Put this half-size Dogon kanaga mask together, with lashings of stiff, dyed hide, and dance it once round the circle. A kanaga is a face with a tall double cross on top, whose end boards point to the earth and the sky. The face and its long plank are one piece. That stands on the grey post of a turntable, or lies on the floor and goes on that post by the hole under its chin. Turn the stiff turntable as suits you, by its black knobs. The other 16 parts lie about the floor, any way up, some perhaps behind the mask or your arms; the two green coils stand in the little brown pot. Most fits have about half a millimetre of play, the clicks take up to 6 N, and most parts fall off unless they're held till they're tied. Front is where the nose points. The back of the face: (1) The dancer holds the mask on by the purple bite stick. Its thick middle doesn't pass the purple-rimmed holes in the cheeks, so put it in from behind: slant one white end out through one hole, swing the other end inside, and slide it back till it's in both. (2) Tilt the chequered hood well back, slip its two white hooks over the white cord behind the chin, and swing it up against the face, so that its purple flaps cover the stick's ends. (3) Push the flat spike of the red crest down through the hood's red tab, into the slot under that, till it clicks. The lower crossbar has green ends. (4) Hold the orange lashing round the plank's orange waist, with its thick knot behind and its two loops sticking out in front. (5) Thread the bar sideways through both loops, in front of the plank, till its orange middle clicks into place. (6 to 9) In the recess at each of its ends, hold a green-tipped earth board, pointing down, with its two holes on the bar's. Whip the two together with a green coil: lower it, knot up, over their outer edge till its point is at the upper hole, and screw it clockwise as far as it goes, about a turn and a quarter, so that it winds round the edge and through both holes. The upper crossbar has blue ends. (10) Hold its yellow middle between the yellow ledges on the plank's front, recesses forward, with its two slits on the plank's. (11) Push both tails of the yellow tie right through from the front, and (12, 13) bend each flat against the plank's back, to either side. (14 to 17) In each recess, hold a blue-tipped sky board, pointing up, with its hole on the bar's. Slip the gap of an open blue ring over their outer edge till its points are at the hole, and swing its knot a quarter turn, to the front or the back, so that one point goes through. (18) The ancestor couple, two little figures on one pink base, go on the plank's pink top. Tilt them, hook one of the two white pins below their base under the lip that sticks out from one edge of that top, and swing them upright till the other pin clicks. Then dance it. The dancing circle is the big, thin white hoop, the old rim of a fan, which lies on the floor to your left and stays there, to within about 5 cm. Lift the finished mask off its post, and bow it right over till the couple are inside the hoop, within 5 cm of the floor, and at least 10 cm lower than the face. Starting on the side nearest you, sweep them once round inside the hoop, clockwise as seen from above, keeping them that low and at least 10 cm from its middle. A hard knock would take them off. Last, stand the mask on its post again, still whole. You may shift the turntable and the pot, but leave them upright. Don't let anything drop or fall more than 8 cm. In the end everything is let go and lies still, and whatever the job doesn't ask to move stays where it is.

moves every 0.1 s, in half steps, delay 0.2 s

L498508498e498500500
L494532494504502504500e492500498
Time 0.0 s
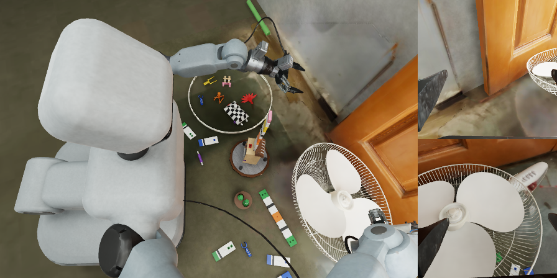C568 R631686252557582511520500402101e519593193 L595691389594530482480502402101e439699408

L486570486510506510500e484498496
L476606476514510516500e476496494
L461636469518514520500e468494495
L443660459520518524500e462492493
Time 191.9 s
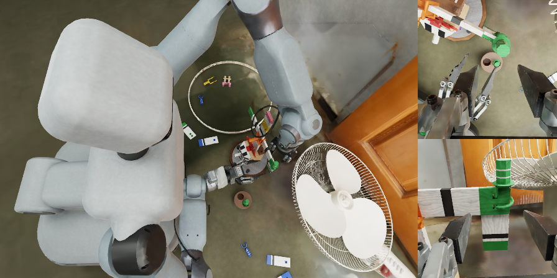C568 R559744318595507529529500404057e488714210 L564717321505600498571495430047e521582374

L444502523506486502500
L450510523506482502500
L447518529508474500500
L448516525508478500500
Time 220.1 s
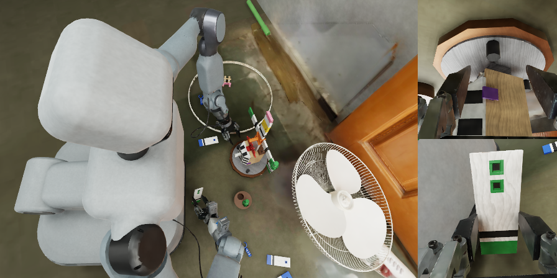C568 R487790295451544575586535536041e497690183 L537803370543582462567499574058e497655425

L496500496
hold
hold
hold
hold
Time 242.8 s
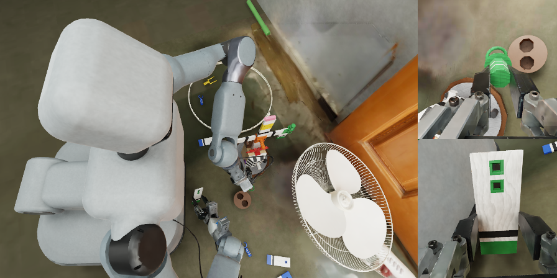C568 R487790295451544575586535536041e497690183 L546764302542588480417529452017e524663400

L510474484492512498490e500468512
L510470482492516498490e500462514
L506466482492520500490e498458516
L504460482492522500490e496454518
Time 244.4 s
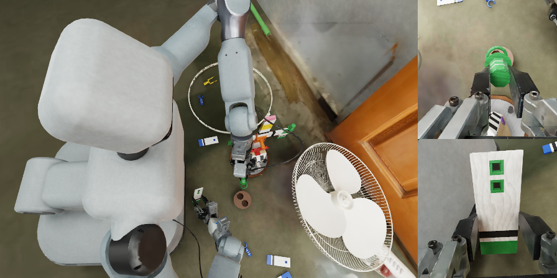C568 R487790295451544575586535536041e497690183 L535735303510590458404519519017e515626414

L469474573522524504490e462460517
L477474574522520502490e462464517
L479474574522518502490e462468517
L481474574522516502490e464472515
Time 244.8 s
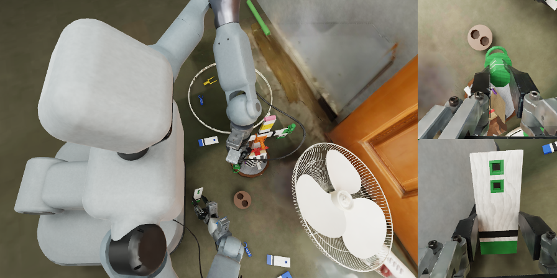C568 R487790295451544575586535536041e497690183 L528730317501596472409513539017e508617417

L483474572522512502490e466476513
L485476566520510502490e468480513
L489478558518508500490e472484511
L491480550516506500490e476486508
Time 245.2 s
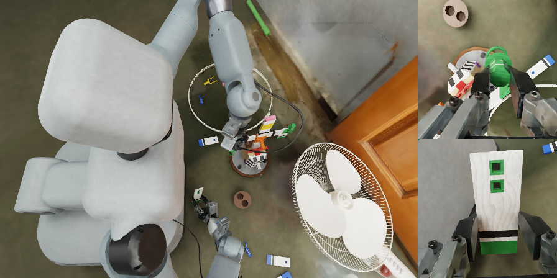C568 R487790295451544575586535536041e497690183 L524725333497599488413503550017e501612420

L493484540512504500490e480490506
L497488530508504500490e484492506
L498492518e492496502
L500496506e498498500
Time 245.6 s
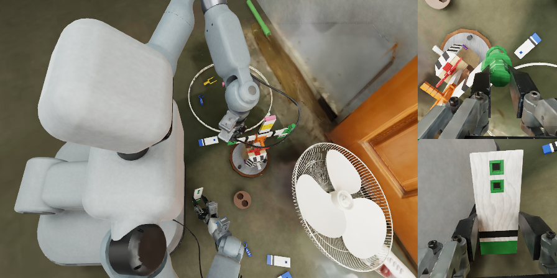C568 R487790295451544575586535536041e497690183 L522721343497600499416498554017e496610422

hold
hold
hold
hold
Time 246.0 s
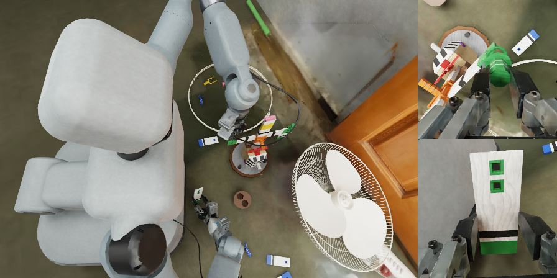C568 R487790295451544575586535536041e498691184 L522720344497600500416497554017e495609422

R533472573516504490490e506518522
R600392728549518471490e517558570
R582402693542516477490e515548560
R588346710552520477490e513552574
R593348686550524479490e507548572
R552382623534512489490e507532550
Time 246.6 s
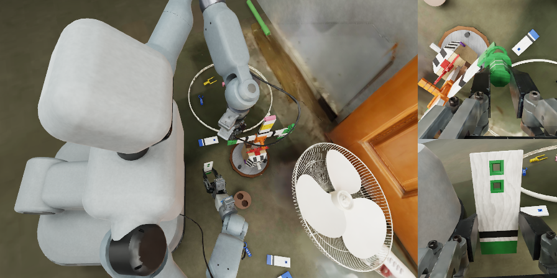C568 R502773329465530589594513533041e500699194 L522720344497600500416497554017e495609422

R510480518506504498490
R498508496
hold
hold
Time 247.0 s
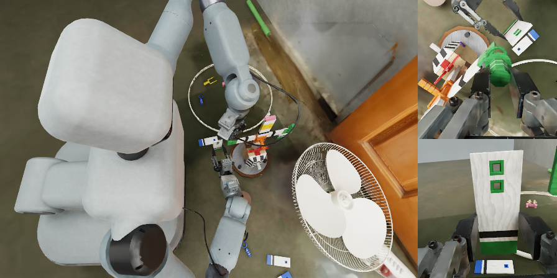C568 R511756348474515595596500526041e501704201 L522720344497600500416497554017e495609422

hold
R520498504
R538494507500500502490
R550492509
R548496507
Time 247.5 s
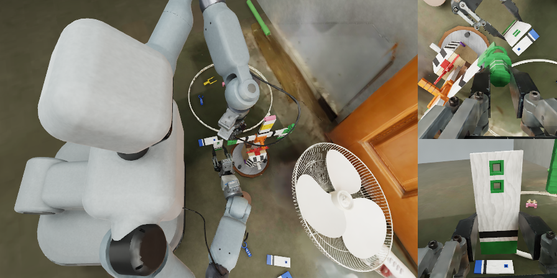C568 R512756349474514595596501526041e501704202 L522720344497600500416497554017e495609422

R530500503
R524498504500500502490
R524498504
R526498504
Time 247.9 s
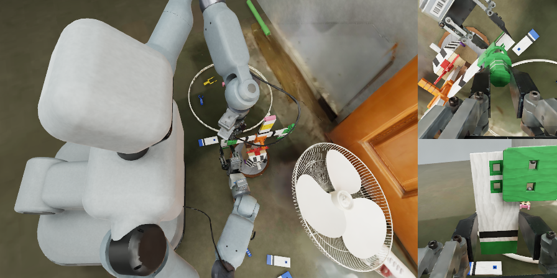C568 R519755350474514595596501526041e504704205 L522720344497600500416497554017e495609422

R522498502
R516498502
R514498498
R514498494
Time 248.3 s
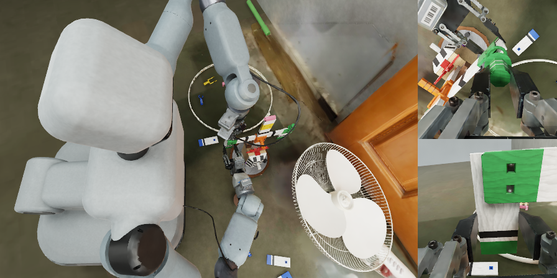C568 R523754351474514595596502526041e506704206 L522720344497600500416497554017e495609422

R512500492e492504500
R510500492e490506498
R504502494
R502502496
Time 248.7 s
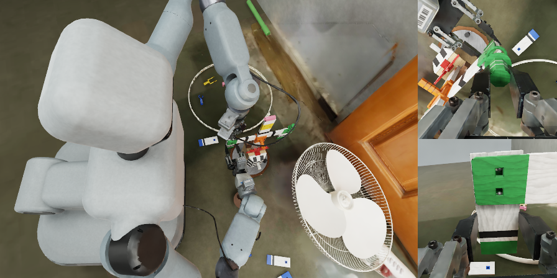C568 R525753350473513595596501527041e506704207 L522720344497600500416497554017e495609422

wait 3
R500502500
R500504500
hold
hold
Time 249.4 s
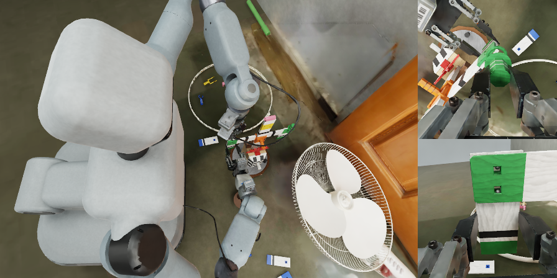C568 R526754349474514596596502526041e505704206 L522720344497600500416497554017e495609422

hold
hold
L504516502500498504490
L506528502500496506490
L506528504500494506490
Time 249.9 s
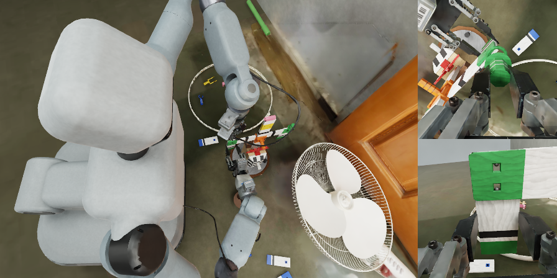C568 R526754349474514596596502526041e505704206 L522721344496600500416497554017e496609422

L504524502500496504490
L504520500e516494488
L500514500e512488488
L502512502
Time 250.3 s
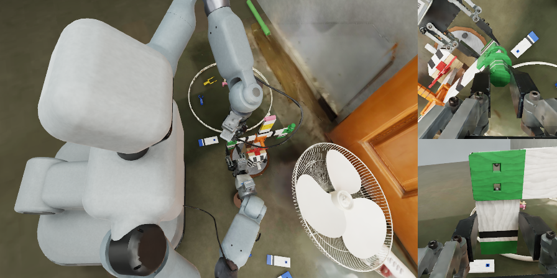C568 R526754349474514596596502526041e505704207 L523726344494600500415495553017e499610421

L504514502
L502510500
L500512500
L502514500
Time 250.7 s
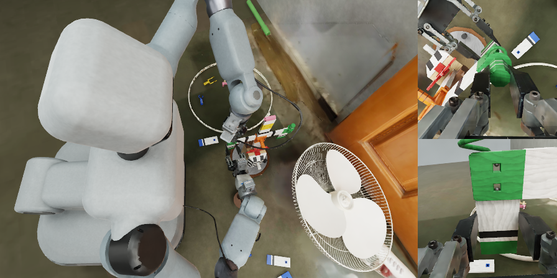C568 R526754349474514596596502526041e505704207 L523728344493600500415494552017e501609419

L500512502e510488488
L502506502e506484490
L504500502
hold
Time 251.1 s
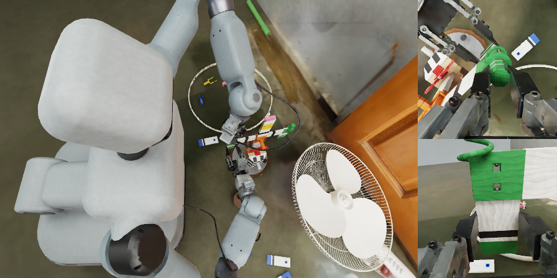C568 R526754349474514596596502526041e505704207 L523730344493600500415494553017e502609418

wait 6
L502500502
L504500502
L504502502498518502490
L500502502496538502490
L500502502498544500490
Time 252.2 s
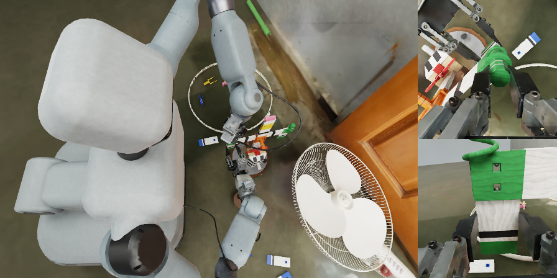C568 R526754349474514596596502526041e505704207 L524730344493600499416494555017e503608417

L500500502498542500490e506480488
L500500502498542500490
L500500502498544498490
L500502500496544498490
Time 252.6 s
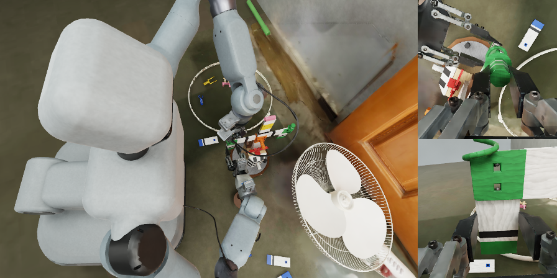C568 R526754349474514595596502526041e505704207 L524731345492600500438495578017e503605416

L498500500496544500490
L500500500498544500490
L500502500498544500490
L500502500496542500490
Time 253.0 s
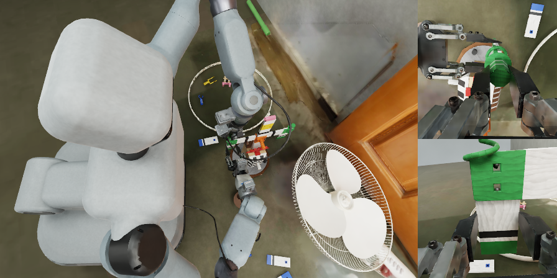C568 R526754349474514596596502526041e505704207 L523731345493600500467498594017e504603415

L500500500496542500490
L500500500496542498490
L500502500496542498490
L498500500496544500490
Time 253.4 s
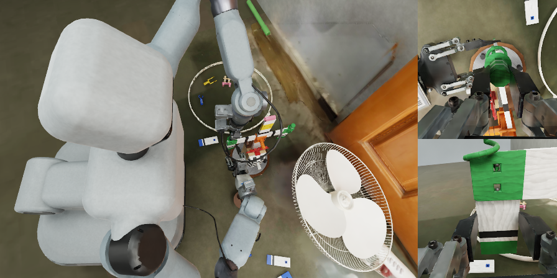C568 R526754349474514596596502526041e505704207 L523731345493600500499500600017e504603414

L498500500498544500490
L500502498496554500490
L500502498494568500490
L498502498494570500490e508468478
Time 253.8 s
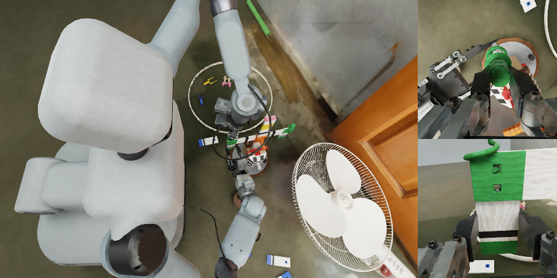C568 R526754349474514596596502526041e505704207 L523731345493600500534503594017e504602414

L498502498494570498490e521416436
L500498504496572498490
L500500504496572500490
L498502500496570500490e509466466
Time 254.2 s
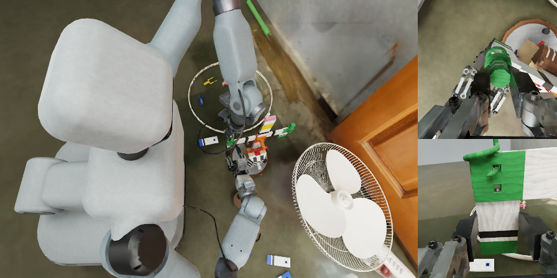C568 R526754349474514595596502526041e505704206 L523732345493600499578506563017e506596408

L498502500494570500490e511452450
L498500500494572500490
L498500500496570500490
L498500500496570500490e511456438
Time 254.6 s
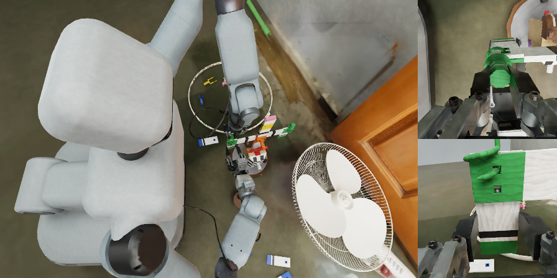C568 R526754349474514595596502526041e505704207 L524732346493600499599507513017e508588400

L498500500494572500490e509458438
L498500500494572500490
L498502500494572500490
L498502500494572500490
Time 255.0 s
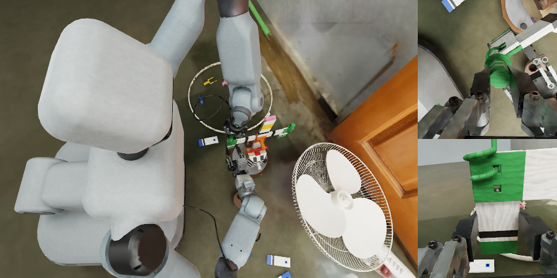C568 R526754349474514595596502526041e505704207 L524732346493600499591506459017e510580389

L498502500494570500490
L498502500494570500490e505476448
L498502498494572500490e507474440
L498500500498540500490
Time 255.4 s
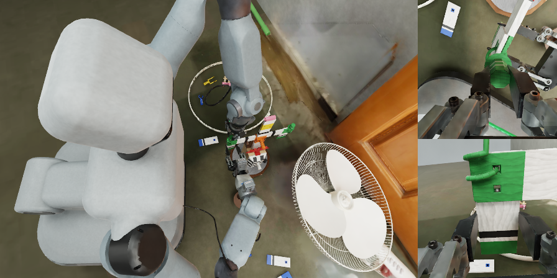C568 R526754349474514595596502526041e505704207 L524733346493600498556503417017e511577383

L498500500500508500490
hold
hold
L498500500500500500527
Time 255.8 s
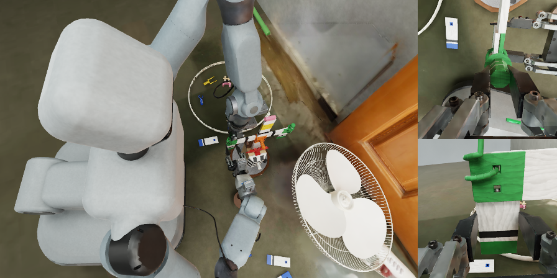C568 R526754349474514596596502526041e505704207 L524733346492600499534501406017e512575377

L498500500500500500527
L498500500500500500522
L498500500500500500506
hold
hold
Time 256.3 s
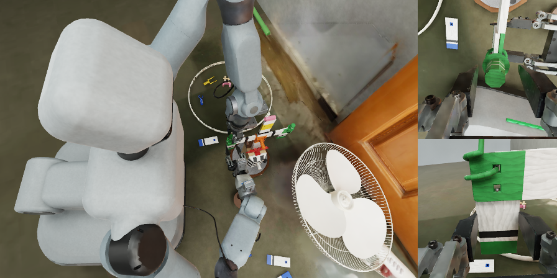C568 R526754349474514596596502526041e505704207 L524733346492600499534501406042e512575377

hold
L500500500502456500500
L500500500506410500500
L498500500508398502500
L498500498506400502500
L498502498506400502500
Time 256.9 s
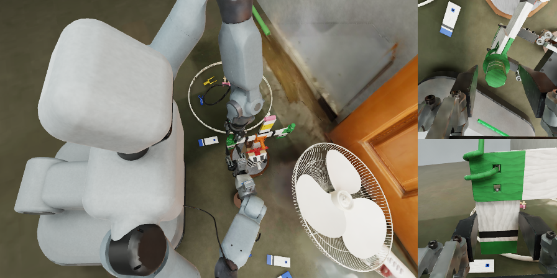C568 R526754349474514596596502526041e505704207 L524733346493600499571504430042e511575379

L498502496506400502500e499516530
L498502496506400502500e500512520
L500502498508400500500
L500502498508400500500
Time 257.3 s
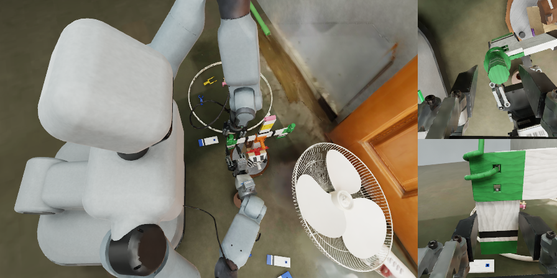C568 R526754349474514596596502526041e505704207 L524733346493600499600507501042e511578386

L496500496506402502500e504492484
L498500498506400502500e505480462
L506500506510398500500
L504500504508396500500
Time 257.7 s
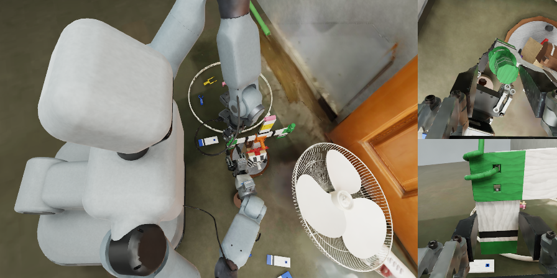C568 R526754349474514596596502526041e505704207 L523733345493600499571506571042e511580387

L504500502508398500500
L504500504508400500500
L504500504508400500500
L504500502508400500500
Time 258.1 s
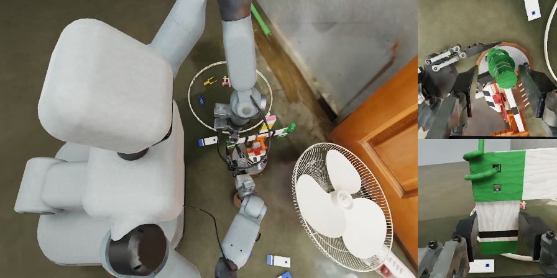C568 R526754349474514596596502526041e505704207 L523733344493600499499501600042e511578384

L504500500508400500500e497522540
L502502498508400502500e497532552
L500502496506400502500
L504502498506398500500
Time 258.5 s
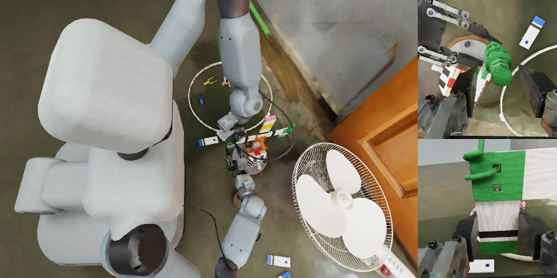C568 R526754349474514596596502526041e505704207 L524733345493600500429495570042e510580388

L504502498506398500500
L500502498506400500500
L502500496506400500500e498520522
L500500496504444502500e504496492
